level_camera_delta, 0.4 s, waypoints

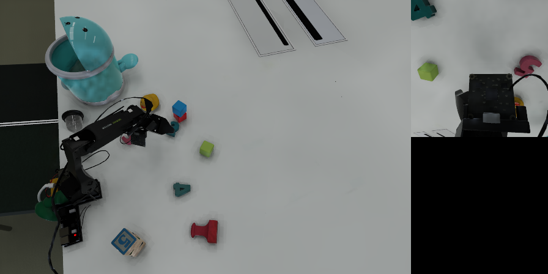R -75 471 270, 26 93 27, -93 17 31, 39. Camera 523, 5 88 47, 100 -6 0

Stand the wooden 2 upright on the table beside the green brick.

R504497504489453484501
